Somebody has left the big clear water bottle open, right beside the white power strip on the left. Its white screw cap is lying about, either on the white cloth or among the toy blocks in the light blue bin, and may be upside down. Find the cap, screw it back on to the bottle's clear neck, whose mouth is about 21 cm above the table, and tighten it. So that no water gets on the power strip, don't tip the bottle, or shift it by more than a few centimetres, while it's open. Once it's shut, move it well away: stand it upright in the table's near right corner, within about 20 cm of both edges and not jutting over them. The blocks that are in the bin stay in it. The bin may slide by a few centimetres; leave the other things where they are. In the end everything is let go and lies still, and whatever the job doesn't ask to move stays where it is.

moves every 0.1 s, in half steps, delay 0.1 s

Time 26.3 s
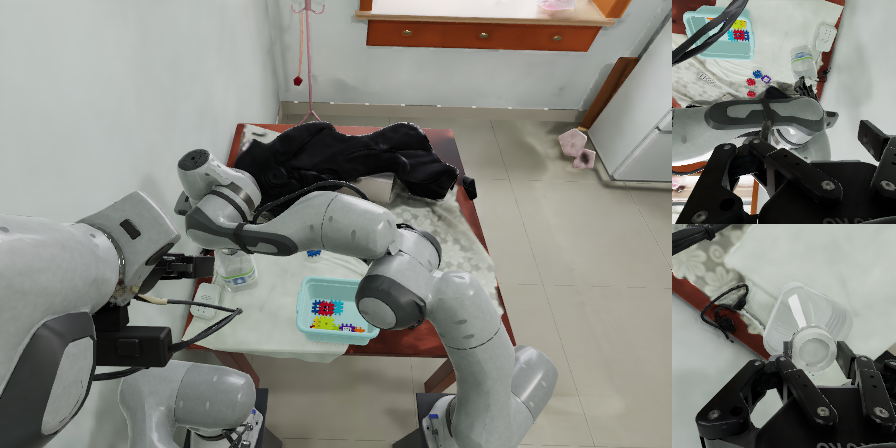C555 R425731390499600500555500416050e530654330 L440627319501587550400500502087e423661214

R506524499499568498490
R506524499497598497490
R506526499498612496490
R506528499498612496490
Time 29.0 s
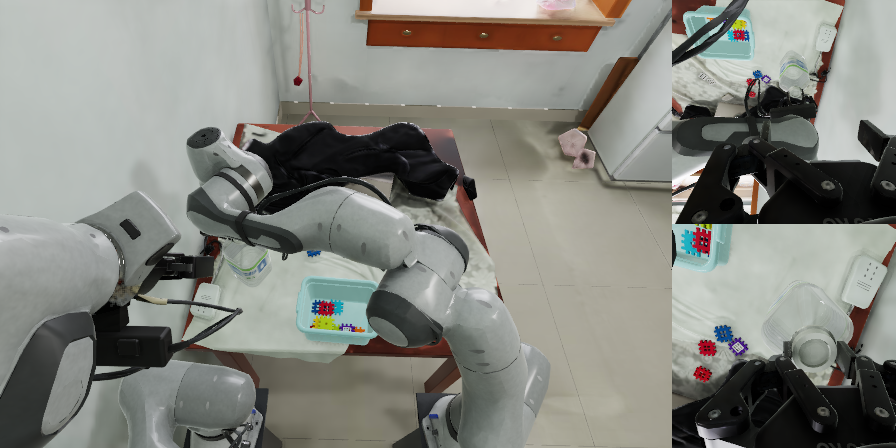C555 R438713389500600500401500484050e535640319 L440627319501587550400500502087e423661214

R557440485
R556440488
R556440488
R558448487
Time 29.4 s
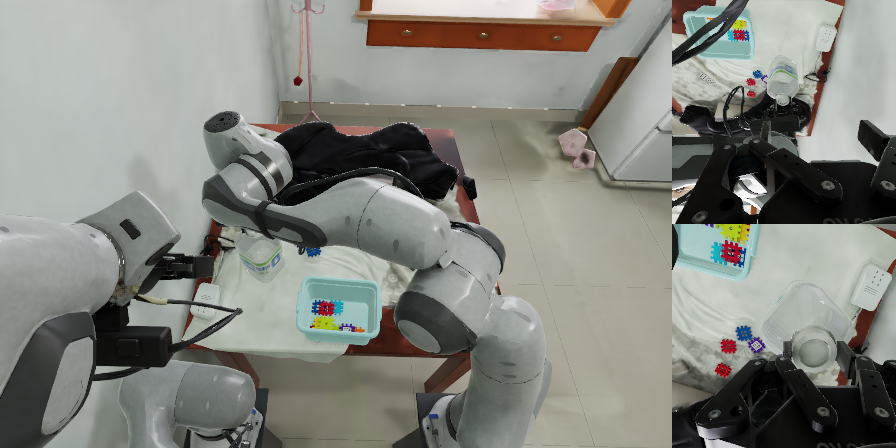C555 R450702387500600500401500484050e545631314 L440627319501587550400500502087e423661214

R561456485
R561468485
R564474486
R563482484
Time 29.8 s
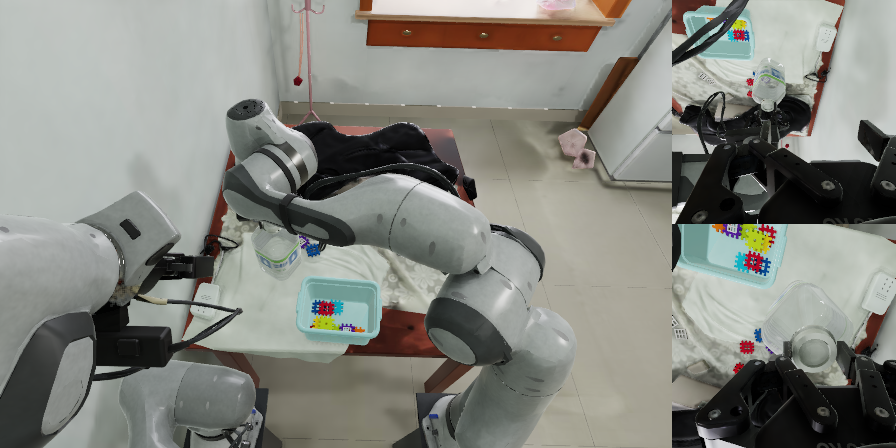C555 R463694385500600500401500484050e555624308 L440627319501587550400500502087e423661214

R564488486
R566494485
R566496485
R566494485
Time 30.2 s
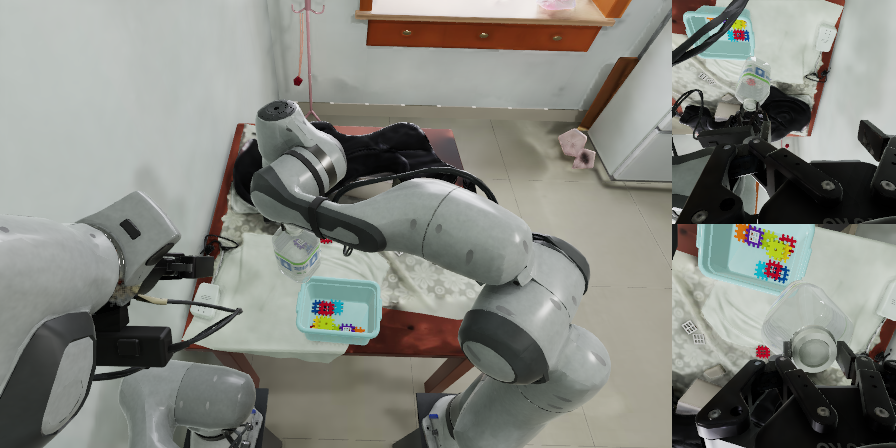C555 R477693382500600500401500484050e564619301 L440627319501587550400500502087e423661214

R564494486
R564494486
R565494488
R565494488
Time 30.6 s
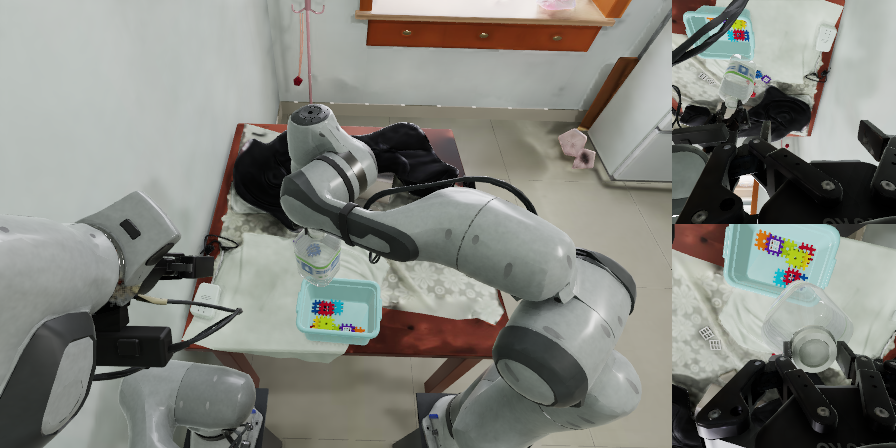C555 R491693379500600499401500484050e574616293 L440627319501587550400500502087e423661214

R565494488
R566494485
R567494487
R567494487
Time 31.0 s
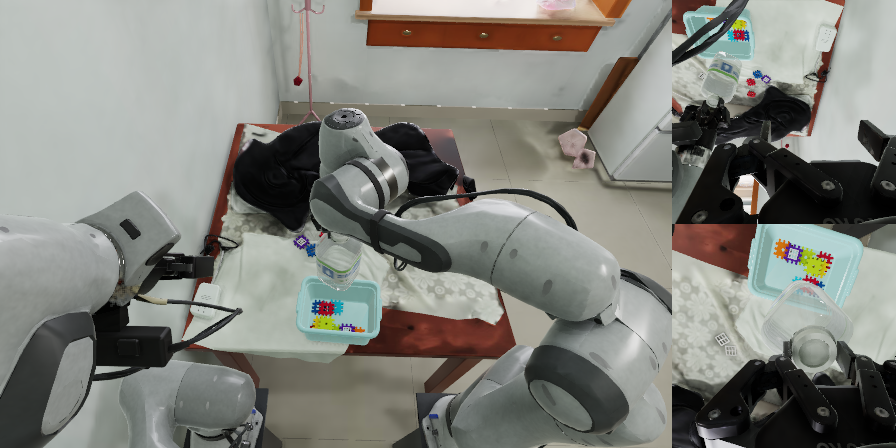C555 R505693377500600499401500484050e582615286 L440627319501587550400500502087e423661214

R566494490
R565494488
R567492487
R569494486
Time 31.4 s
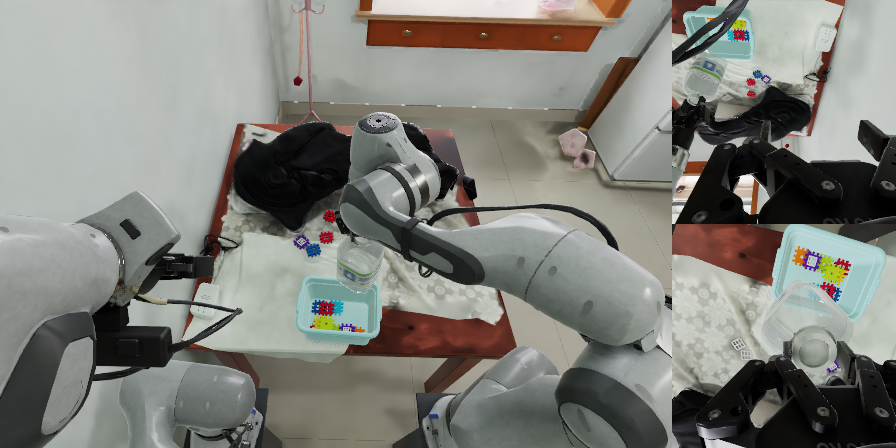C555 R520693374499600499401499484050e590616277 L440627319501587550400500502087e423661214

R568494489
R568494489
R567494487
R567494487
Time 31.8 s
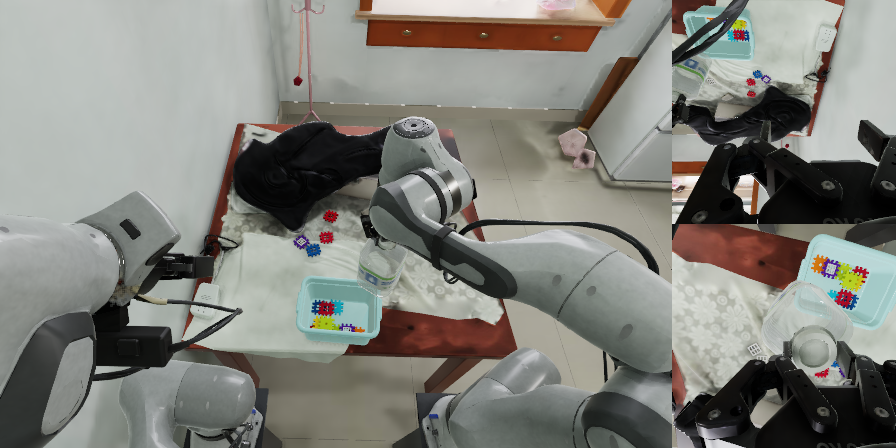C555 R533693372499600499401499484050e596618270 L440627319501587550400500502087e423661214

R567494487
R568494489
R568494489
R568500489
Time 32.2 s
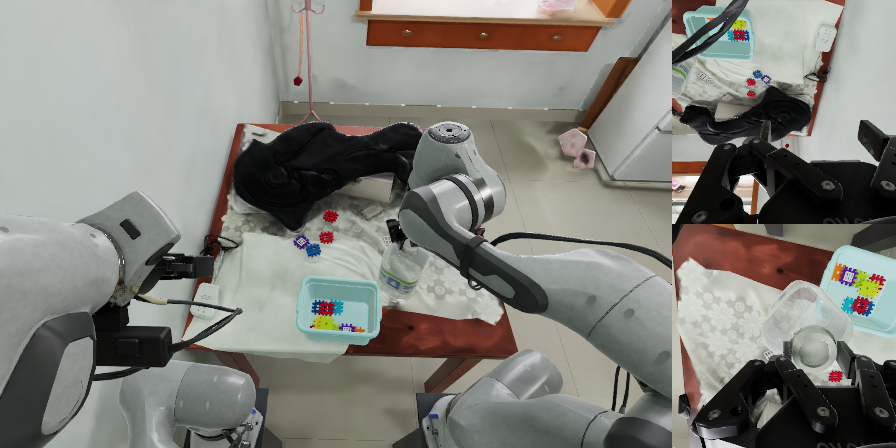C555 R547693369499600499401499484050e602621262 L440627319501587550400500502087e423661214

R565506488
R565512488
R563516489
R561522490
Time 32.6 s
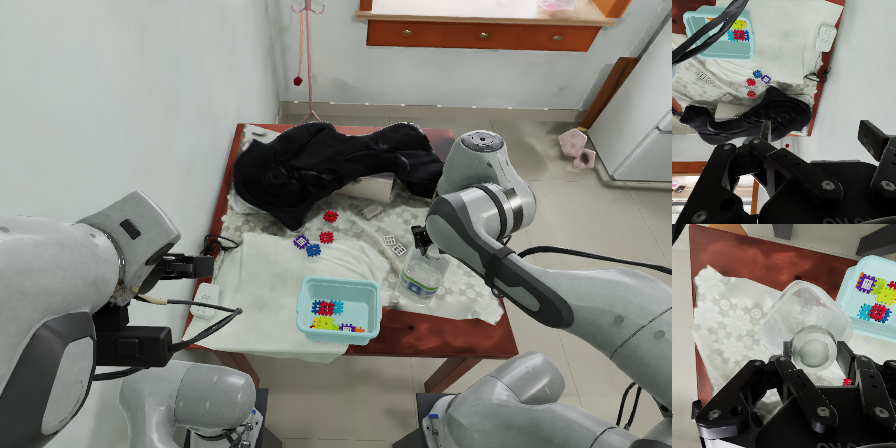C555 R560696367499600499401499484050e605624255 L440627319501587550400500502087e423661214

R559526491
R558528493
R558528493
R558528493
